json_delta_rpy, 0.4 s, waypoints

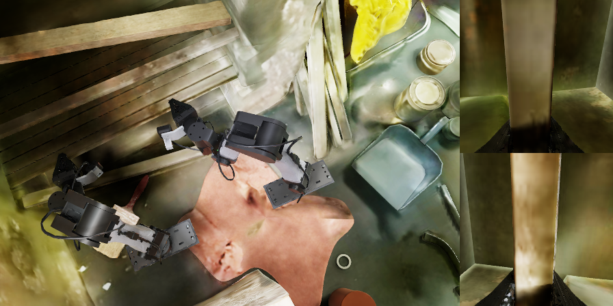R 375 30 284, 96 24 -16, 17 1 99, 21. L 350 396 283, 99 -1 -17, -17 -1 -99, 21. Camera -110 55 1513, 21 -10 -97, -41 -91 0

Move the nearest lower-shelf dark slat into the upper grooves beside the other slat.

{"right": {"position": {"x": -21.7, "y": -16.2, "z": 3.9}, "rotation": {"roll": 0.3, "pitch": 0.6, "yaw": -6.1}, "grip": 0.00}, "left": {"position": {"x": -16.4, "y": -16.2, "z": 2.7}, "rotation": {"roll": -0.8, "pitch": 1.1, "yaw": -5.2}, "grip": 0.00}}
